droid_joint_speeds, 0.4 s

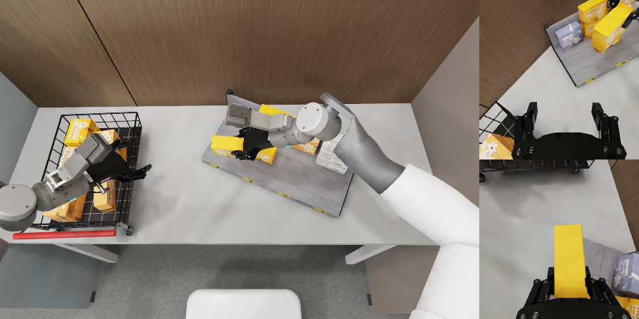R joints 88 35 -85 -83 47 34 44, 521 7 207, 23 67 -71, 97 -13 19, 34. L joints 48 88 -49 -117 -62 23 -26, 468 243 260, 67 -55 -50, -73 -63 -28, 72. Camera 139 -25 879, 45 3 -89, 0 -100 -3

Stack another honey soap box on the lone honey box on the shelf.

[-0.33, 0.21, 0.27, 0.14, 0.20, 0.29, -0.17, 0.99, -0.01, 0.06, 0.04, -0.05, -1.05, 0.51, 1.32, 0.00]
